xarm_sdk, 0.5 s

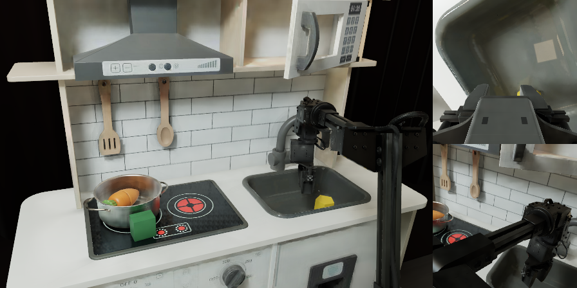R 328 -129 29, -18 5 -98, 84 -50 -18, 33. Camera -196 334 391, 83 -40 -38, -42 -91 3
arm.set_servo_cartesian([328.1, -129.0, 29.3, -169.6, 2.5, 59.6])
arm.set_gripper_position(548)

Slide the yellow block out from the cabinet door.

arm.set_servo_cartesian([319.9, -202.1, 13.2, -167.7, 1.3, 78.1])
arm.set_gripper_position(552)
